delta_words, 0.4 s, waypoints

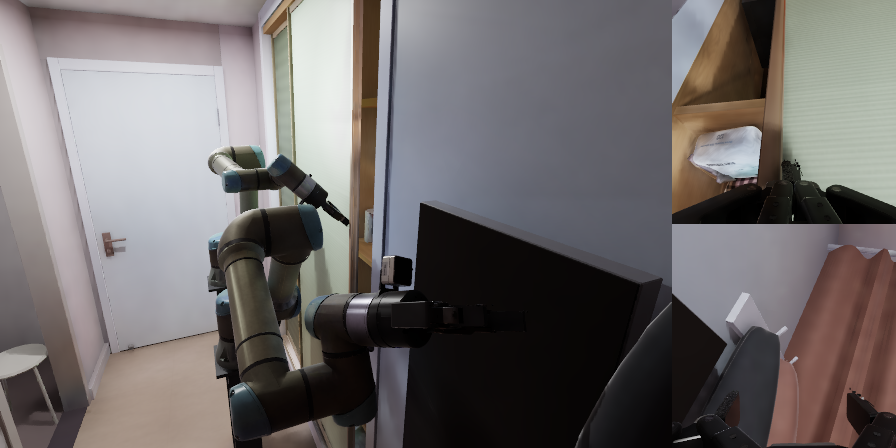R 184 208 331, 66 -40 -64, -75 -40 -52, 87. L 35 350 1175, 73 67 15, -20 0 98, 0. Camera 1765, 0 29 96, 100 0 0

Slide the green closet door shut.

R right 0 tipleft 1 close 1 L right 11 near 27 tipaway 0 open 1
